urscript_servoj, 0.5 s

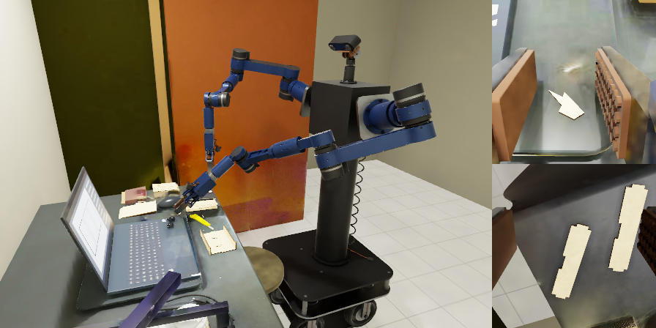R joints 3 53 -81 -78 -77 77, 503 -245 103, 0 1 -100, 34 94 1, 59. L joints 12 112 -22 -33 49 -89, 700 -2 43, 77 -2 -63, -3 -100 0, 29. Camera 824 1152 641, -32 -88 -34, -94 34 0
servoj([0.0523, 0.9239, -1.4091, -1.3681, -1.3450, 1.3487]) # right
rq_move(56) # right
servoj([0.2147, 1.9537, -0.3901, -0.5772, 0.8481, -1.5450]) # left
rq_move(155) # left

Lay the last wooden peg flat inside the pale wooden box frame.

rq_move(51) # right
servoj([0.2229, 1.9588, -0.3880, -0.5703, 0.8438, -1.5497]) # left
rq_move(151) # left
